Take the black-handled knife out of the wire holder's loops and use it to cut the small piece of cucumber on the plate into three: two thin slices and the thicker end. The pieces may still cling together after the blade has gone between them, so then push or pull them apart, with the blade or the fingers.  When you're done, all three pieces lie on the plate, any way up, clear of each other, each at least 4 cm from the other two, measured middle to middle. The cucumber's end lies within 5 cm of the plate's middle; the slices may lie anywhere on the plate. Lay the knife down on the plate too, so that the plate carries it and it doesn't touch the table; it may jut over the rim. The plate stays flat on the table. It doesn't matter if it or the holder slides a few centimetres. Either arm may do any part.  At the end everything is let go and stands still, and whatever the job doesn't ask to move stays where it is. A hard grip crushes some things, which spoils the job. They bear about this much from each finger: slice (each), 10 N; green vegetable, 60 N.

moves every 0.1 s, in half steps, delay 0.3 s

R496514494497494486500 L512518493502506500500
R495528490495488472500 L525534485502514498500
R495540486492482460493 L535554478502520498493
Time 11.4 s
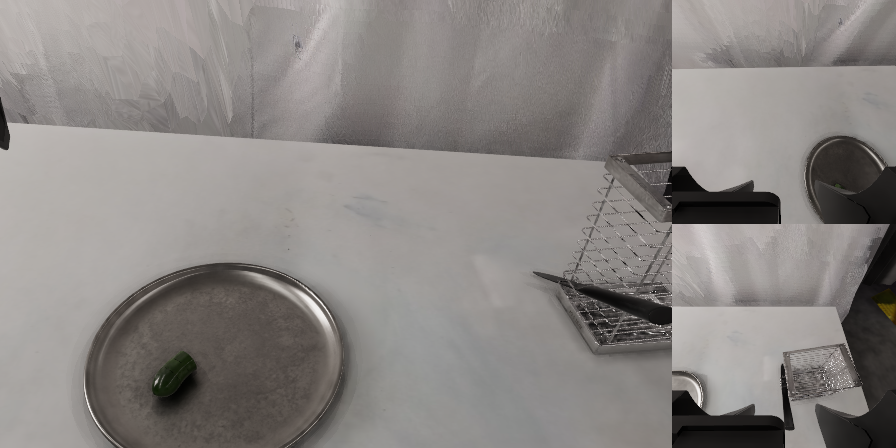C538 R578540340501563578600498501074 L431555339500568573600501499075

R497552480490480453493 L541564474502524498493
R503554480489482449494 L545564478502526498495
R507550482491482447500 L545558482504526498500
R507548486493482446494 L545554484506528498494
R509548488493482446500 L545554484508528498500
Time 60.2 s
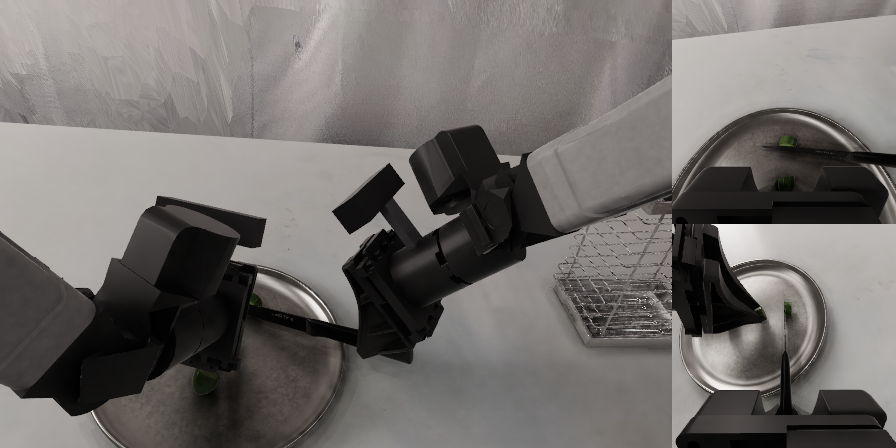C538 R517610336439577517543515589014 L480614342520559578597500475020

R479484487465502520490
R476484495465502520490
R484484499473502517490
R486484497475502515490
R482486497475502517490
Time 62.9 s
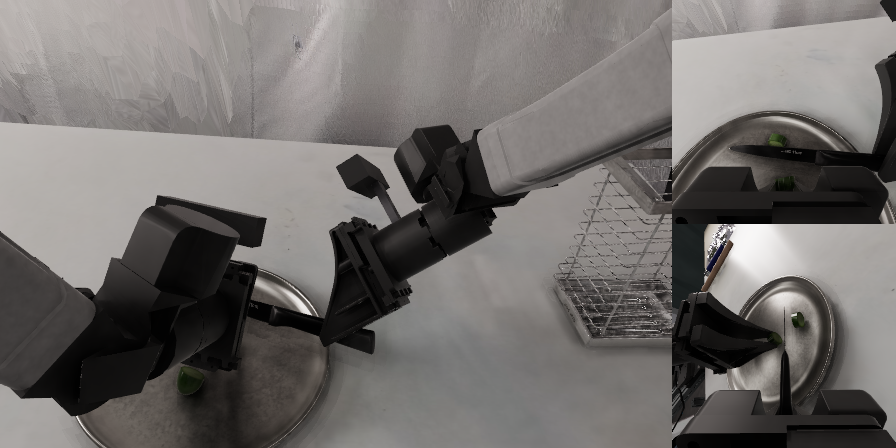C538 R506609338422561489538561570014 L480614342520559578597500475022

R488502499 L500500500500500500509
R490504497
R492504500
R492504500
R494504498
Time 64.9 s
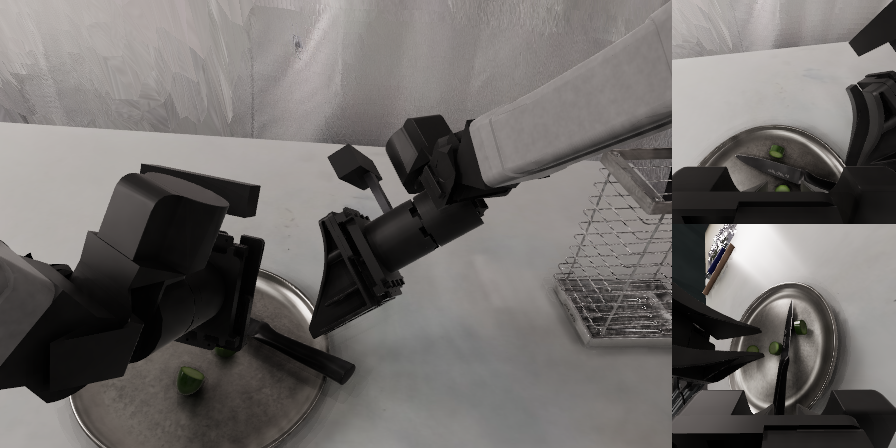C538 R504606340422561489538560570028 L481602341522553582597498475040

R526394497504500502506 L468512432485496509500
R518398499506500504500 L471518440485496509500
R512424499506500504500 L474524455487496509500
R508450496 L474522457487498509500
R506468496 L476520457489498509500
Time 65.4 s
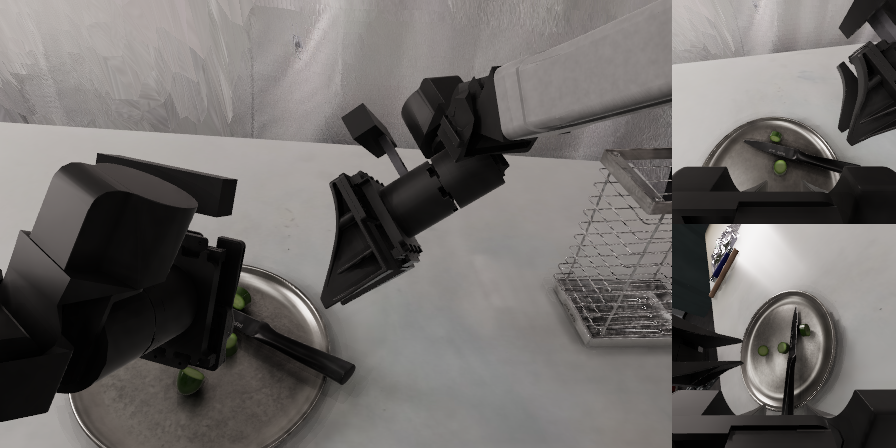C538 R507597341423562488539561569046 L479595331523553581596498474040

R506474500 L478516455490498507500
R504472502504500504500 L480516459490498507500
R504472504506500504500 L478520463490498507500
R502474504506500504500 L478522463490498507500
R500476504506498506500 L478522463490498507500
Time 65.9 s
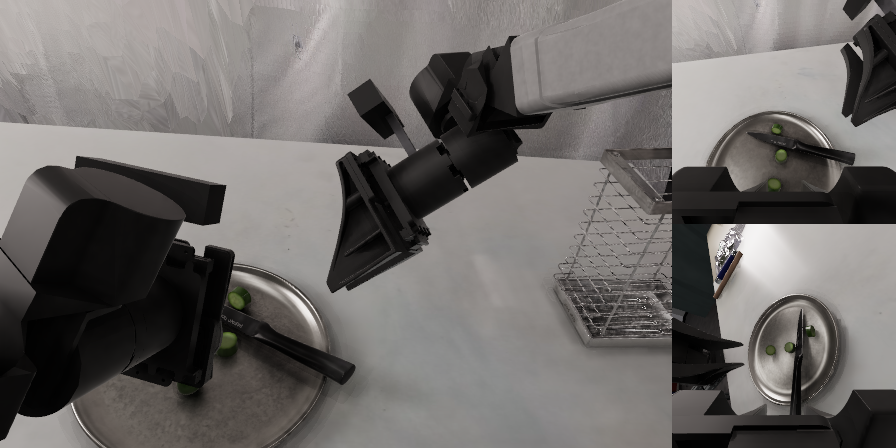C538 R508591340423563488539561569044 L477592325522554581597499474040

R498484502 L480520465490498507500
R498494500 L481522471490498507500
L483526475490498507500
L485526479492498508500
L487524481492498506500
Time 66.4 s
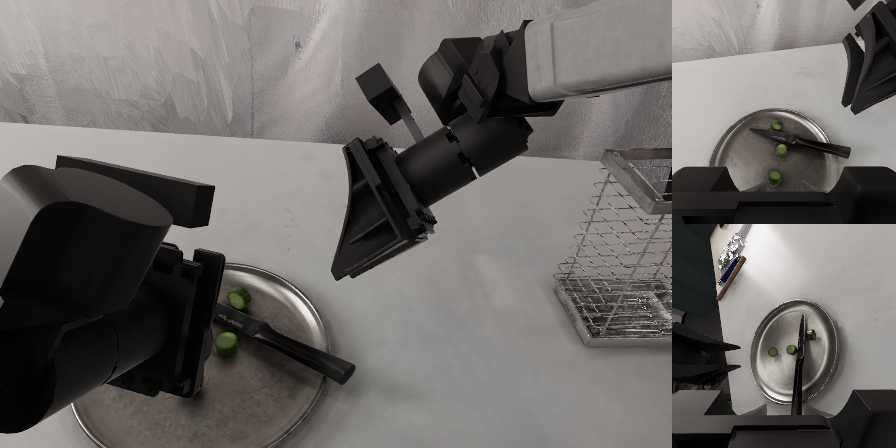C538 R509587341422562490538560570044 L476590322522555581597499474040

L487524483494498506500
R500504500 L487522483494500506500
R500506500 L489520485494500504500
R500506500 L493514490
R500506500 L498506496
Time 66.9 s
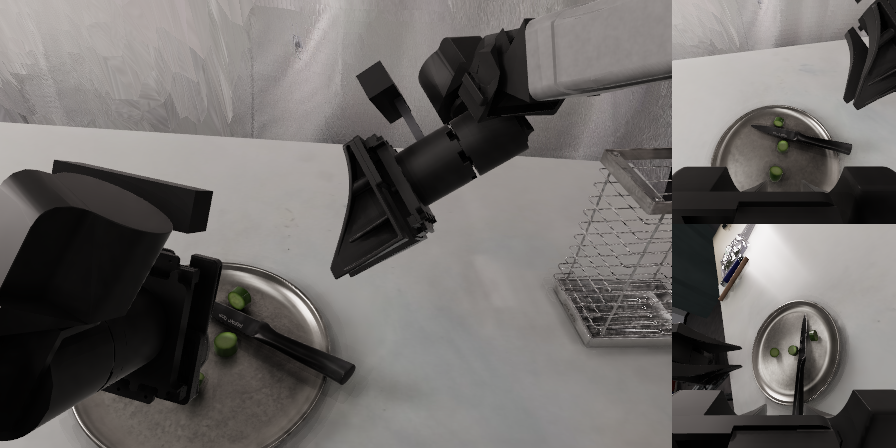C538 R509586340421561489537560571044 L475591320521556580597500475040

R500506500
R500506500
R500506500
R500506500
R500506500
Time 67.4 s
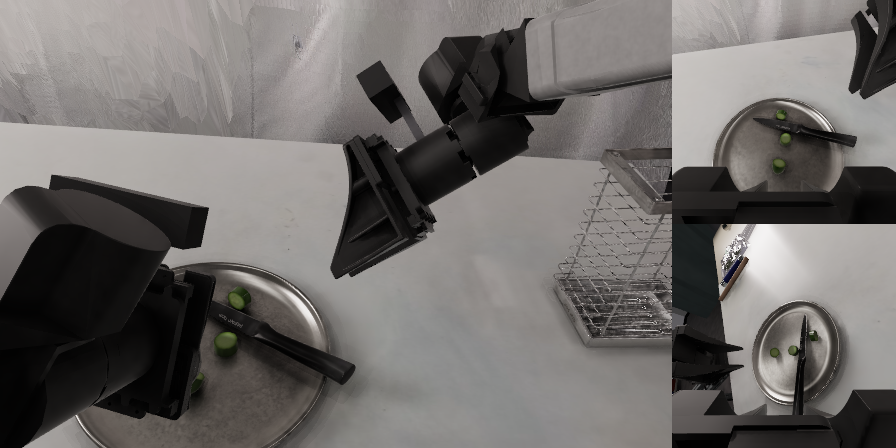C538 R509586340421561489537560571044 L474594318519559579597501475040

R500504500
R500504500
R500506500
R500504500
R500504500
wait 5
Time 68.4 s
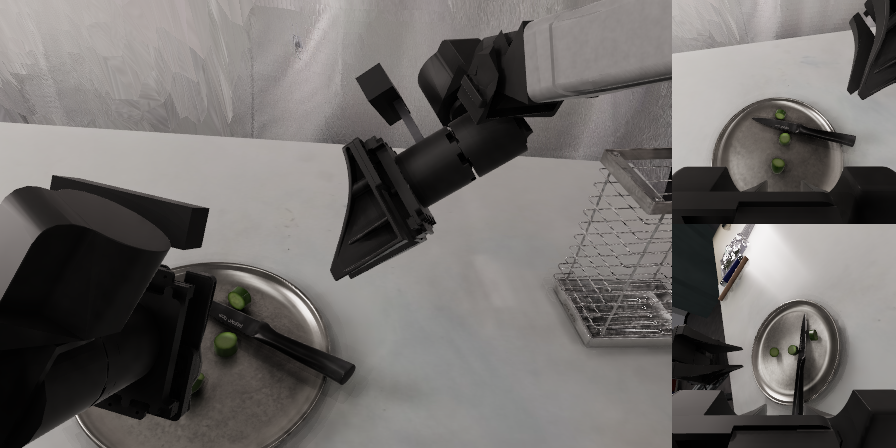C538 R509587340421561489537561570044 L474594318520559578597501475040

done
